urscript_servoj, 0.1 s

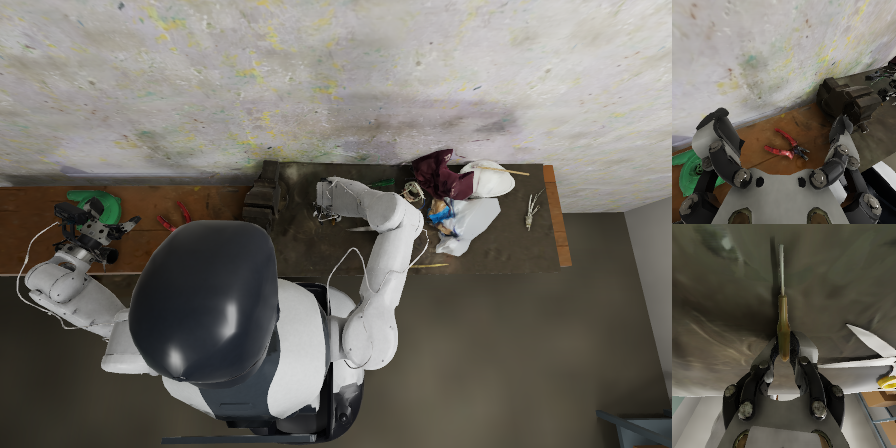R joints 9 -71 -51 -76 58 32 30, 418 -167 12, 0 0 -100, 0 -100 0, 15. L joints 94 -74 -149 -117 12 -51 -75, 351 452 354, 89 -37 -26, -38 -92 1, 120. Camera 75 -176 1242, 24 0 -97, -1 -100 0
servoj([0.1517, -1.2412, -0.8900, -1.3290, 1.0157, 0.5602, 0.5179]) # right
rq_move(223) # right
servoj([1.6429, -1.2962, -2.6064, -2.0477, 0.2149, -0.8925, -1.3145]) # left
rq_move(0) # left

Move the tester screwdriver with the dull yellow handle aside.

servoj([0.1931, -1.2293, -0.8977, -1.3712, 1.0071, 0.5697, 0.5324]) # right
rq_move(136) # right
